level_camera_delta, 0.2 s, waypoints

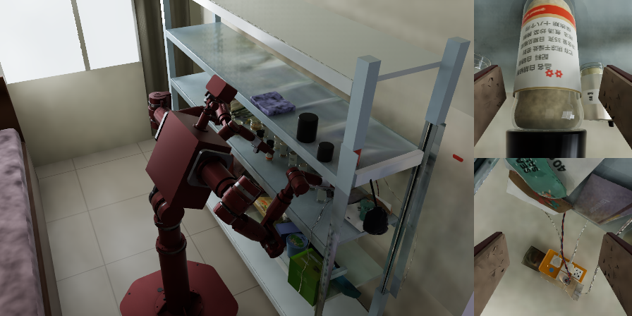R 454 1120 1407, 82 49 30, -54 49 69, 58. L 161 1177 1801, 62 70 36, -50 0 86, 59. Base. Camera 1245, 0 56 83, 100 0 0

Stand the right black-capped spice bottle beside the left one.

R500500500500500500501 L485490492503500495499 B500500500
